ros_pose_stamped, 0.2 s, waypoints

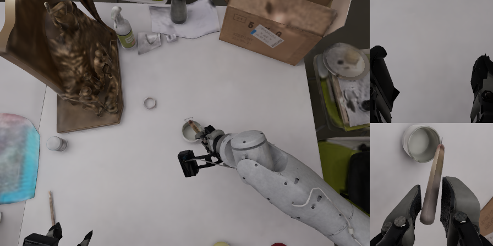R 586 36 241, 33 36 -87, 84 31 44, 19. L 329 418 242, 75 -16 -64, -22 -98 0, 80. Camera 461 99 940, 25 -1 -97, -3 -100 0
right_pose: {position: {x: 0.5863, y: 0.0356, z: 0.2412}, orientation: {x: 0.534, y: 0.807, z: 0.248, w: 0.039}}
right_gripper: {position: 0.0195}
left_pose: {position: {x: 0.3287, y: 0.4180, z: 0.2421}, orientation: {x: 0.900, y: -0.099, z: 0.422, w: 0.045}}
left_gripper: {position: 0.0799}

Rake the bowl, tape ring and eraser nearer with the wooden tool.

right_pose: {position: {x: 0.5616, y: 0.0281, z: 0.2505}, orientation: {x: 0.540, y: 0.810, z: 0.227, w: 0.021}}
right_gripper: {position: 0.0002}
left_pose: {position: {x: 0.3288, y: 0.4179, z: 0.2422}, orientation: {x: 0.900, y: -0.099, z: 0.422, w: 0.045}}
left_gripper: {position: 0.0802}
